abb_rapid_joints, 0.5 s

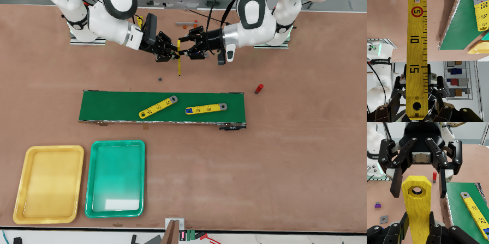R joints -4 -6 57 -141 110 144 -130, 294 -7 248, 1 87 -50, 100 -1 0, 34. L joints -27 -8 -20 -145 -118 132 -39, 296 11 294, 0 -95 -31, 100 0 0, 60. Camera 865 19 1036, -32 1 -95, -1 100 1
T_ROB_R: MoveAbsJ [-4.5,-6.4,57.4,-140.9,109.5,144.4,-130.4], vmax, fine, tool0;
T_ROB_R: g_MoveTo 34.1;
T_ROB_L: MoveAbsJ [-27.0,-8.1,-20.3,-144.8,-117.8,131.8,-39.5], vmax, fine, tool0;
T_ROB_L: g_MoveTo 59.5;

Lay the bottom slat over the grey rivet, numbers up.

T_ROB_R: g_MoveTo 0.1;
T_ROB_L: MoveAbsJ [-27.1,-9.1,-20.1,-145.4,-117.8,131.7,-39.8], vmax, fine, tool0;
T_ROB_L: g_MoveTo 59.8;
